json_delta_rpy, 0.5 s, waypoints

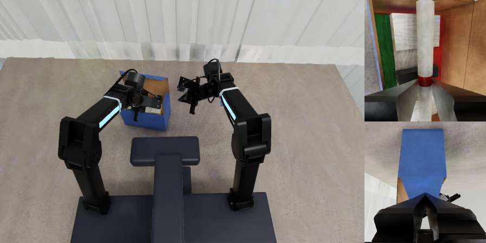R 416 -46 215, 16 74 -65, -98 20 0, 0. L 448 126 154, 46 -8 -88, 86 -18 47, 18. Camera -97 -32 945, 49 -2 -87, -2 -100 1

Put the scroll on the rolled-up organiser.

{"right": {"position": {"x": -0.2, "y": 0.2, "z": 0.0}, "rotation": {"roll": 0.1, "pitch": 0.0, "yaw": 0.0}}, "left": {"position": {"x": 0.1, "y": -0.7, "z": -6.6}, "rotation": {"roll": -0.5, "pitch": 0.4, "yaw": -0.2}, "grip": 0.36}}
